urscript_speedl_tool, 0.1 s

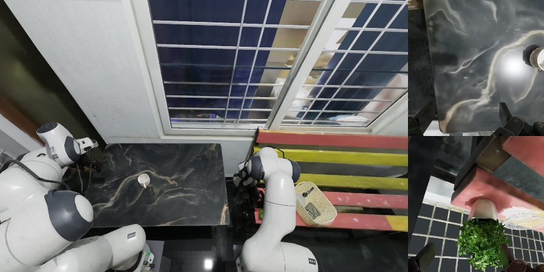R 438 1243 358, 39 59 -71, 87 3 50, 88. L -591 835 428, 1 100 0, 100 -1 -3, 87. Camera 1081, 2 77 64, 100 -3 0

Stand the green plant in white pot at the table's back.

speedl(in_tool([-0.004, 0.004, -0.001, 0.00, 0.00, 0.00]), a=5) # right
rq_move(1) # right
speedl(in_tool([0.000, 0.000, 0.000, 0.00, 0.00, 0.00]), a=5) # left
rq_move(0) # left
